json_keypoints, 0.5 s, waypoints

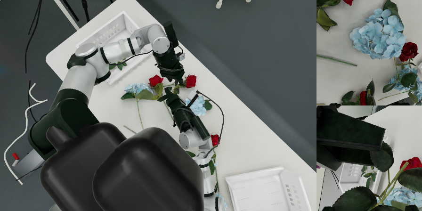R 337 125 250, 32 87 -36, 24 -45 -86, 65. L 402 160 252, -3 -55 -83, 30 -80 52, 50. Camera 153 20 1056, 13 13 -98, 72 -69 0
{"right": {"points": [298.7, 19.8, 294.1, 327.2, 143.7, 287.1, 347.5, 105.8, 213.9]}, "left": {"points": [405.7, 225.8, 351.9, 412.2, 131.6, 270.0, 391.1, 187.7, 233.8]}}

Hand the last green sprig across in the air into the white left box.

{"right": {"points": [299.0, 19.8, 294.1, 332.2, 134.7, 269.7, 342.8, 115.1, 231.7]}, "left": {"points": [404.2, 213.8, 333.3, 410.3, 119.5, 251.5, 389.2, 175.3, 215.4]}}
